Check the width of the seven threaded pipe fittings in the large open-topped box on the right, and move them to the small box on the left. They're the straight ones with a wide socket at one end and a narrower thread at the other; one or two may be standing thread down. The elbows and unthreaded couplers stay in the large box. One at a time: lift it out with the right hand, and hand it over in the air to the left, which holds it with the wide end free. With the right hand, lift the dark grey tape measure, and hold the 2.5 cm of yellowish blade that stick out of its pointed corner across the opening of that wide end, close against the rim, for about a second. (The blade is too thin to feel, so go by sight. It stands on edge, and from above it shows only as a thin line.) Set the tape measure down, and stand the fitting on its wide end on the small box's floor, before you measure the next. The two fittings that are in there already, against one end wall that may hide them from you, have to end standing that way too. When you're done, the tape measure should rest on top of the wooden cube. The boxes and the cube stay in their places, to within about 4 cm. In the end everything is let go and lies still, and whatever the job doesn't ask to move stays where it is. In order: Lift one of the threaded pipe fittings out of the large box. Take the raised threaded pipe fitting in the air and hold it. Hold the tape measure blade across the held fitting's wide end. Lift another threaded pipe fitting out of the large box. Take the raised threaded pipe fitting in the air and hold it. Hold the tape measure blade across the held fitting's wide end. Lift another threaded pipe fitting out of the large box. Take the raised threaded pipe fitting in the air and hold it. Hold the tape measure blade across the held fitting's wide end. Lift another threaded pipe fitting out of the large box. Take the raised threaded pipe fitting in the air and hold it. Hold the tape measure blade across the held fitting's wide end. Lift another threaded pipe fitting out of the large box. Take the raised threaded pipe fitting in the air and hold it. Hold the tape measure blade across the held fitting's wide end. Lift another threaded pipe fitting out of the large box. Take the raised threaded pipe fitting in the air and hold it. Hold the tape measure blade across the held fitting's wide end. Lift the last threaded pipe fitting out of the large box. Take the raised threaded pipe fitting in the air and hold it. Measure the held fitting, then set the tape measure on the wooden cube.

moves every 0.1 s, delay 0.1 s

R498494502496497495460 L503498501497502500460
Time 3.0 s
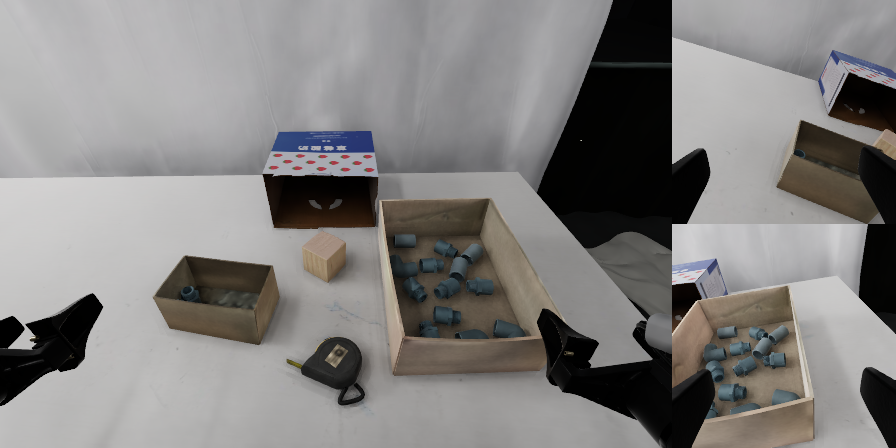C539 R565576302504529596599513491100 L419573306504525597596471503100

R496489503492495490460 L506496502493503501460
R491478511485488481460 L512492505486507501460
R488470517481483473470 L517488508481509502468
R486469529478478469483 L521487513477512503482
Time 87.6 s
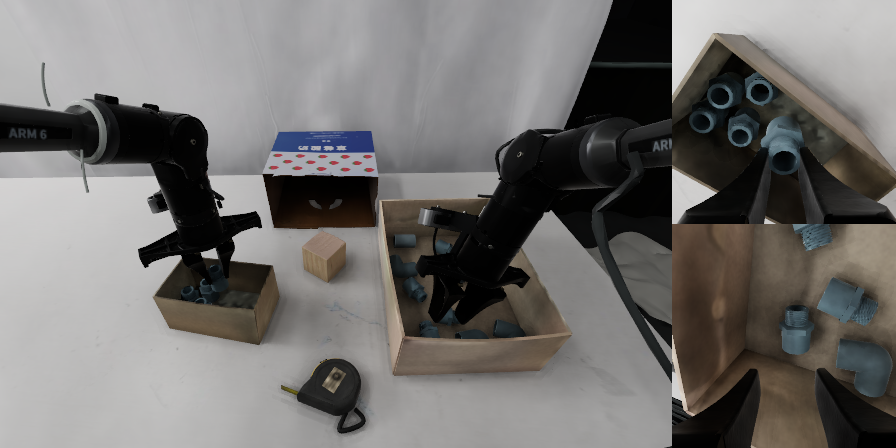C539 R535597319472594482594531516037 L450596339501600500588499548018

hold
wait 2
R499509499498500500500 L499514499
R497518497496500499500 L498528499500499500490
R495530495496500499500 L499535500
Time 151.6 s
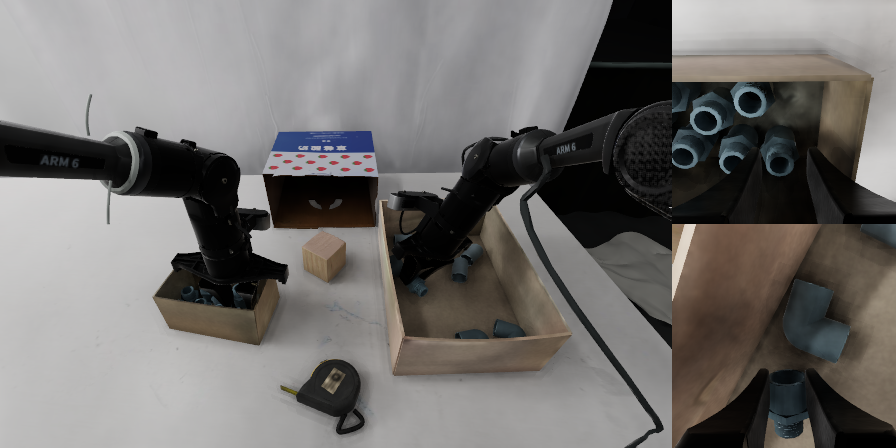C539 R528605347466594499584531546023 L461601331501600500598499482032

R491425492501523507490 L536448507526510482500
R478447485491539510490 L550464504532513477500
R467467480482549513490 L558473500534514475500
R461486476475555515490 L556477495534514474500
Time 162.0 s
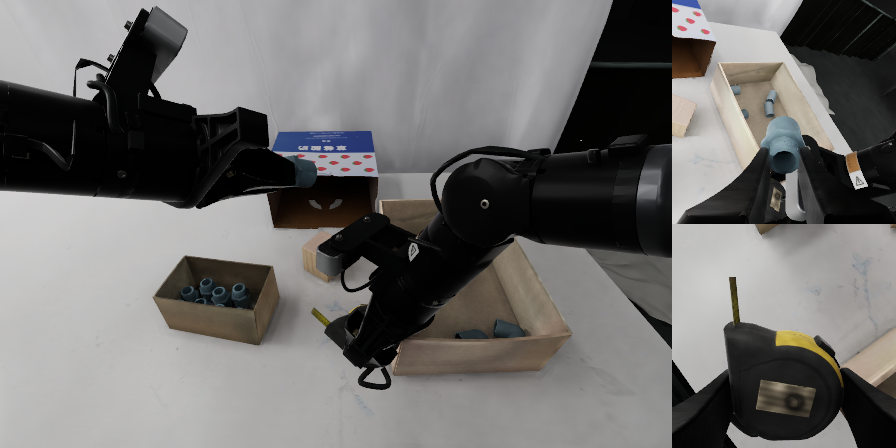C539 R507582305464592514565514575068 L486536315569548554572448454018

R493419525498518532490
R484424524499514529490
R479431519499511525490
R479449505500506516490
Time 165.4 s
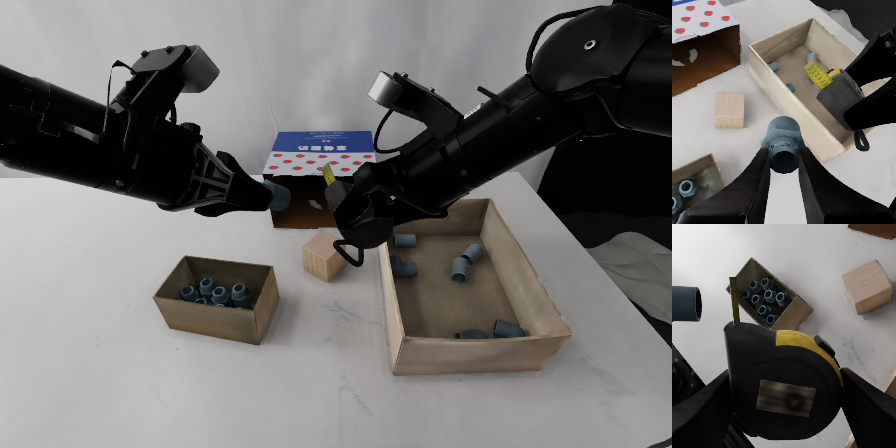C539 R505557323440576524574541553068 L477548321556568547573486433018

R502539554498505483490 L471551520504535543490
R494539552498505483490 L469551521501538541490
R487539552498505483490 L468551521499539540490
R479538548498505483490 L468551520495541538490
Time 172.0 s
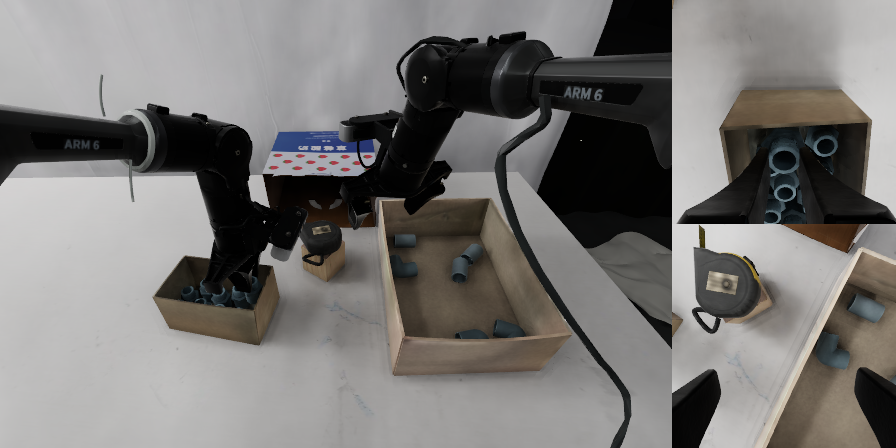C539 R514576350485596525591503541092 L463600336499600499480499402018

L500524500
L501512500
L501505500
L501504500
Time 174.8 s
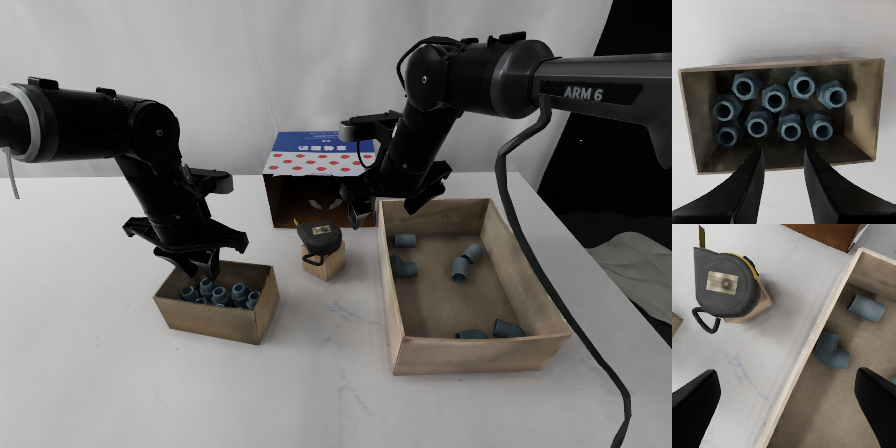C539 R514576350485596525591503541092 L449588333502600508597500477026

L500496502
L501496502
L501496501
L501497501
L501498501
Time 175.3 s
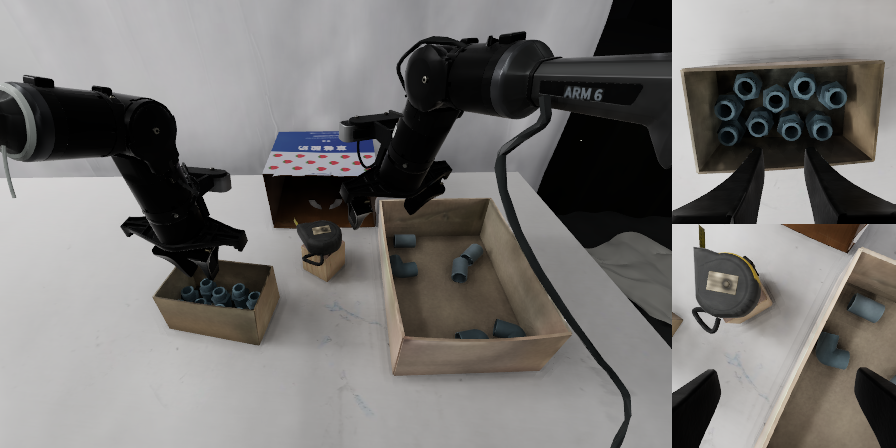C539 R514576350485596525591503541092 L449588333503600509598499478026

hold
hold
hold
hold
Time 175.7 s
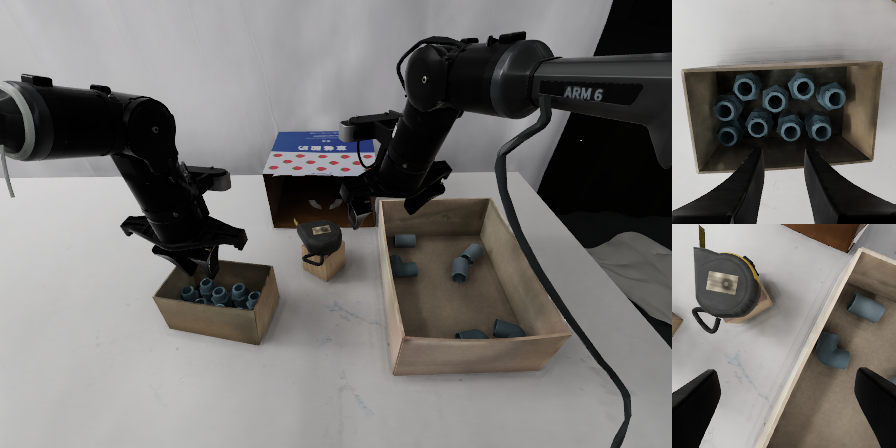C539 R514576350485596525591503541092 L449588333503600509598499478026

hold
hold
hold
hold
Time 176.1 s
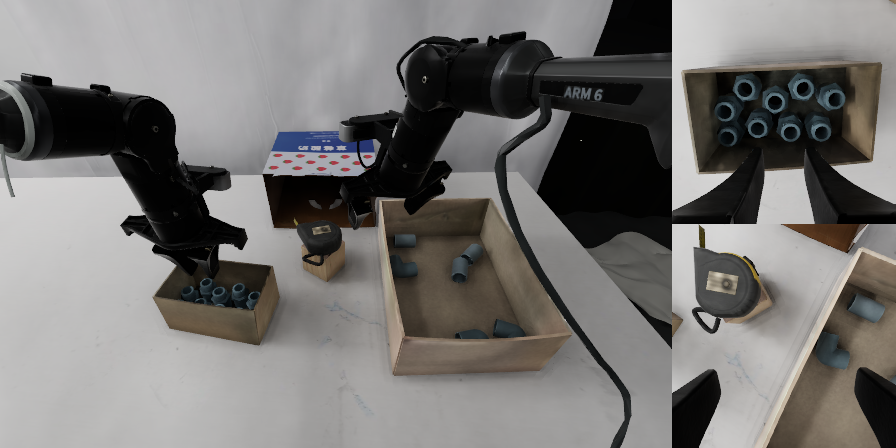C539 R514576350485596525591503541092 L449587333503600509598499478026

hold
hold
hold
hold
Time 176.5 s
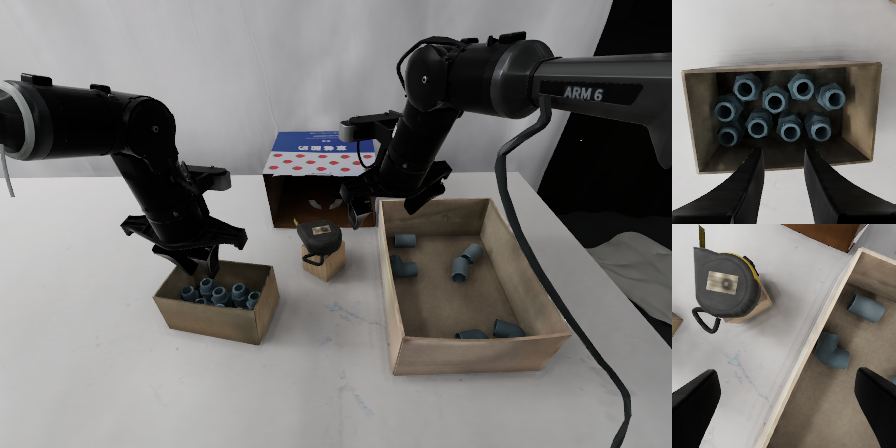C539 R514576350485596525591503541092 L449587333503600509598499478026

done
